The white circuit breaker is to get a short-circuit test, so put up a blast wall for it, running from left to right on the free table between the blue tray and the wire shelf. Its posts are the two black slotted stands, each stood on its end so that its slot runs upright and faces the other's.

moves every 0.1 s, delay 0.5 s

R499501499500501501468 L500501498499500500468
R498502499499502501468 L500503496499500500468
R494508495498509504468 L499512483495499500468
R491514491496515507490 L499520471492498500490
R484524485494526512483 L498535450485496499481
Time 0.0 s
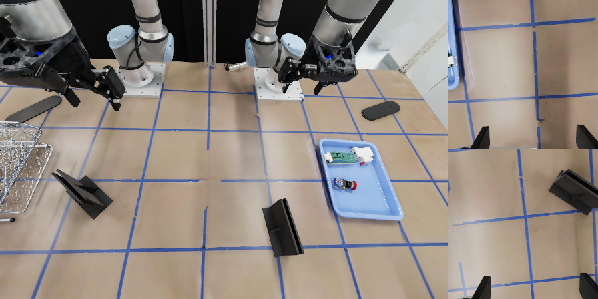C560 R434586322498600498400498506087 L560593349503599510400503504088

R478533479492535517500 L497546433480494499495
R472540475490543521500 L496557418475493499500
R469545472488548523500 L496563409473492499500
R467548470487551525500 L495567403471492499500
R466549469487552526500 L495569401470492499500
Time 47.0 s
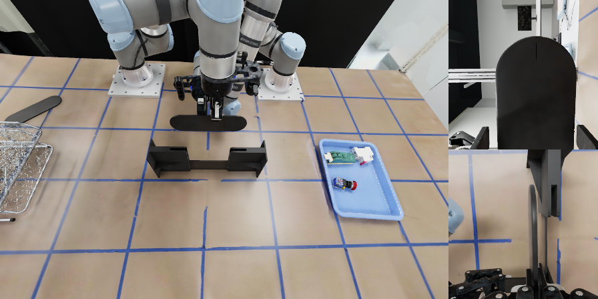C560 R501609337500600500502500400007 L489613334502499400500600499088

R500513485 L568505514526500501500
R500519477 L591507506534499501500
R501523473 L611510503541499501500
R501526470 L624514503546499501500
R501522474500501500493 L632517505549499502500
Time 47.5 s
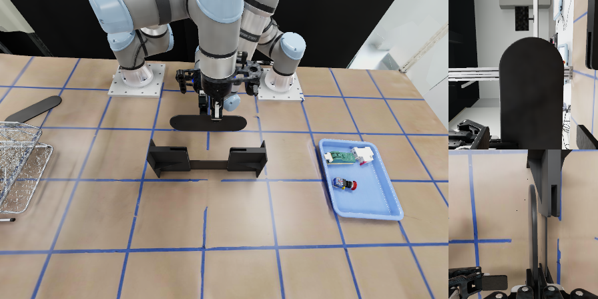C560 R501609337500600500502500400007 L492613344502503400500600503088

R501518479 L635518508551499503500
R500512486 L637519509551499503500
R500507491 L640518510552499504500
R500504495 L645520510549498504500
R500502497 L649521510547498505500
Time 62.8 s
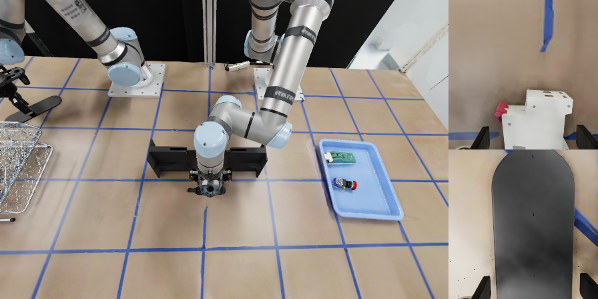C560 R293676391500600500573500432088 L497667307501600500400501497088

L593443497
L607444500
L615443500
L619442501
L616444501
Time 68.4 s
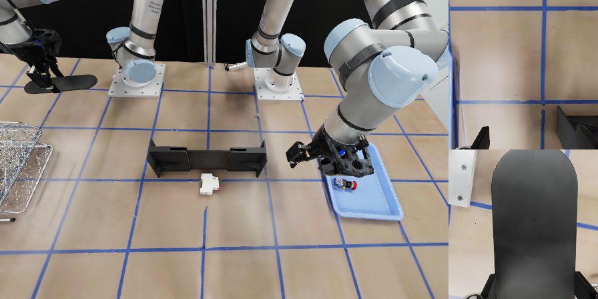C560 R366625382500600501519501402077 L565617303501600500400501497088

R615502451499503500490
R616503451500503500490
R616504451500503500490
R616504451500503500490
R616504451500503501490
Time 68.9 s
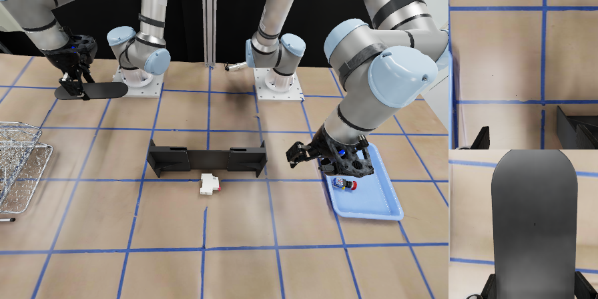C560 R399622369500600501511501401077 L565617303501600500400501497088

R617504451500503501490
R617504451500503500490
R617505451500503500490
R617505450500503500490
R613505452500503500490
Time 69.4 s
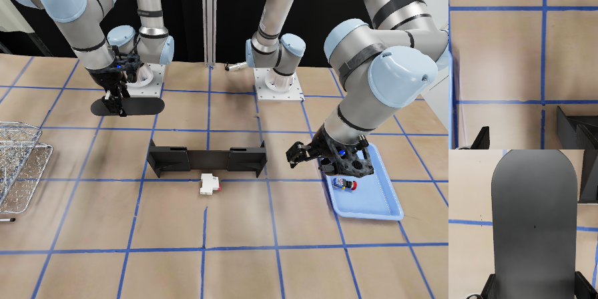C560 R433623353500600501508501400077 L565617303501600500400501497088

R609505454500503500490
R593507461
R578509468
R555517478
R537524486
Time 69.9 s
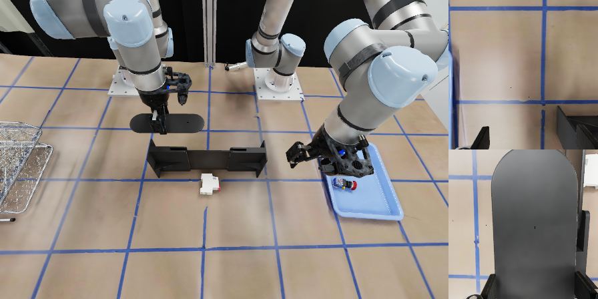C560 R467623338500600501505501400077 L565617303501600500400501497088

R521529492
R512531495
R506526497
R503522499
R502516500
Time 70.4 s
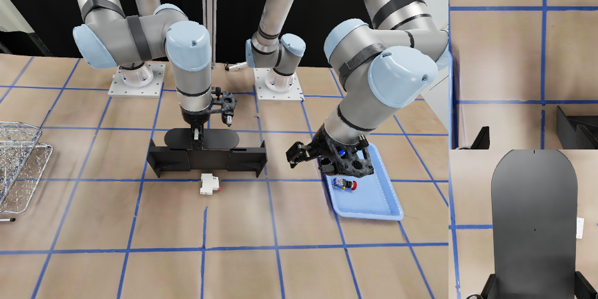C560 R491626328500600501503501400077 L565617303501600500400501497088

R501512500
R501509501
R501506501
R501504501
R501503500
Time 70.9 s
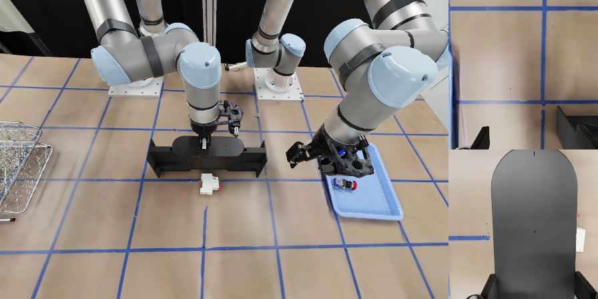C560 R494634326500600501503501400077 L565617303501600500400501497088

R501502500
R501502500
hold
hold
hold
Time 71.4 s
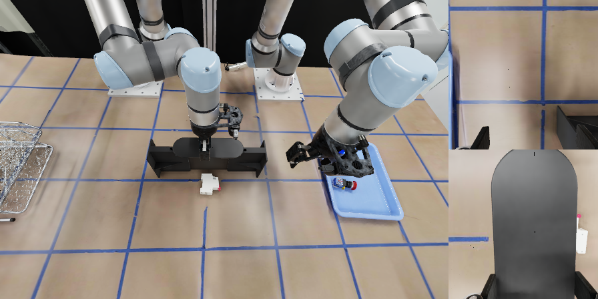C560 R494635327500600501503501400077 L565617303501600500400501497088

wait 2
R500499500499501500514
R500499500499501500511
R500499500500501500511
R500499500500500500511
R500496500500500500508
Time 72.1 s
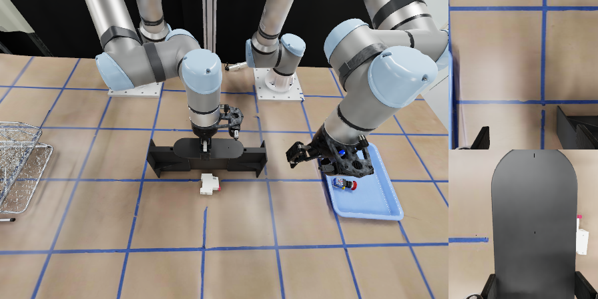C560 R494636327500600501503501400077 L565617303501600500400501497088

R500494500
R500483500
R500474500
R500463504
R500456507
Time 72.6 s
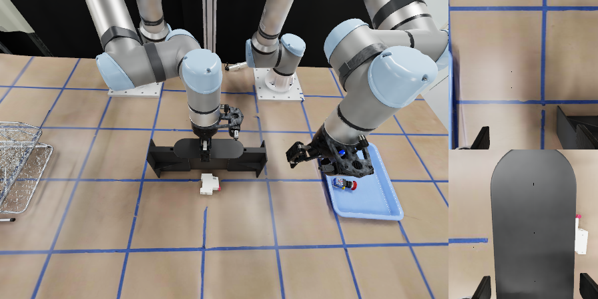C560 R494636327500600500502500400087 L565617303501600500400501497088

R500452520
R499449531
R499451540
R499454545
R499465538
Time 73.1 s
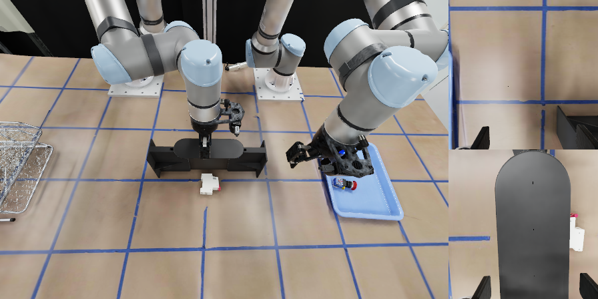C560 R494629327500600500502500400087 L565617303501600500400501497088

R499476530
R499485519
R499492511
R499496506
R500499503
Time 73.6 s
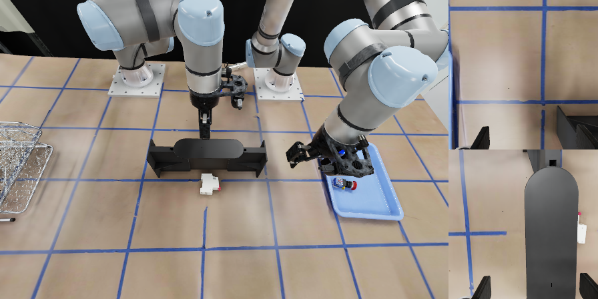C560 R494614337500600500502500400087 L565617303501600500400501497088

hold
hold
hold
hold
hold
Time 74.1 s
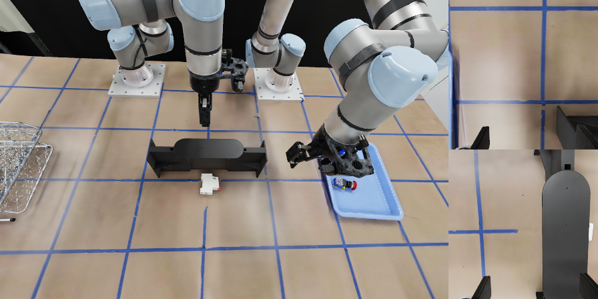C560 R494611342500600500502500400087 L565617303501600500400501497088

hold
hold
hold
hold
hold
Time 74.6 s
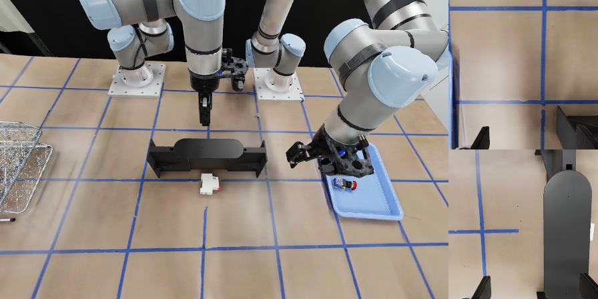C560 R494611342500600500502500400087 L565617303501600500400501497088

hold
hold
hold
hold
hold
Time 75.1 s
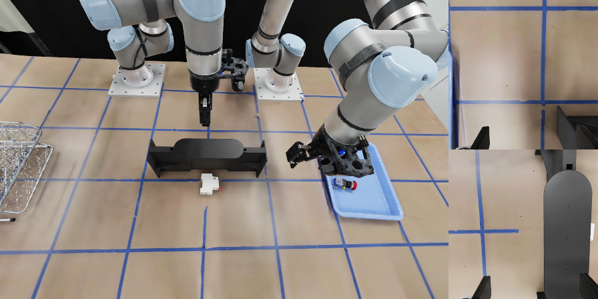C560 R494611342500600500502500400087 L565617303501600500400501497088

done
